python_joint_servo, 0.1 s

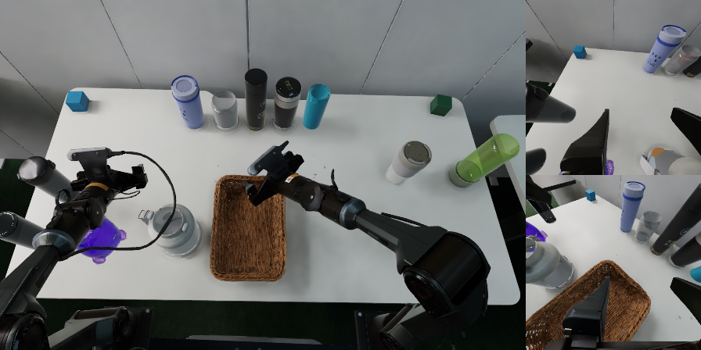R joints 40 100 -56 45 2 -53, 359 -10 178, 54 51 -66, 70 -71 3, 97. L joints 6 76 -32 -4 2 2, 347 343 193, 73 7 -68, 11 -99 2, 97. Camera 5 1 923, 42 -2 -91, 1 -100 2
right.servo_j([0.698, 1.741, -0.977, 0.788, 0.038, -0.926])
right.gripper.move(0.097)
left.servo_j([0.102, 1.324, -0.563, -0.075, 0.033, 0.037])
left.gripper.move(0.097)

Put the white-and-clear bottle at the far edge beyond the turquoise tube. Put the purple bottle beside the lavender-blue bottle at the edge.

right.servo_j([0.812, 1.729, -0.945, 0.790, -0.023, -0.895])
right.gripper.move(0.098)
left.servo_j([0.190, 1.218, -0.499, -0.243, 0.152, 0.228])
left.gripper.move(0.098)
